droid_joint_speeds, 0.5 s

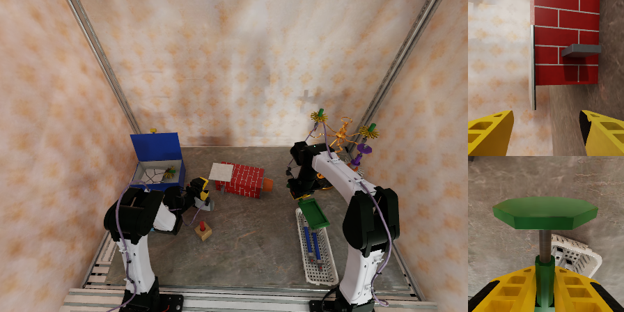R joints 14 113 99 -77 -1 -2, 358 -210 130, -2 0 -100, 29 -96 -1, 14. L joints -3 115 33 70 29 92, 426 177 83, 80 -58 -18, -19 4 -98, 61. Camera -86 24 823, 69 3 -72, 4 -100 -1

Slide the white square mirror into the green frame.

[0.00, 0.00, 0.00, 0.00, 0.00, 0.00, 1.00, 0.00, 0.01, 0.00, 0.02, -0.01, 0.00, 0.36]
